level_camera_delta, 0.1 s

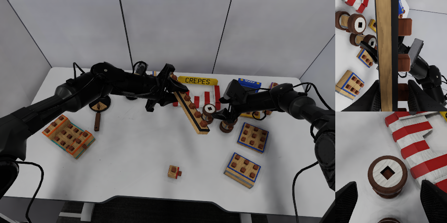R 186 595 419, -62 71 34, 48 0 88, 67. L 37 437 360, 84 49 23, 41 -86 29, 27. Camera 695, 0 83 56, 100 0 0

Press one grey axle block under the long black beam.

R499502501499499501501 L505494500493512490473
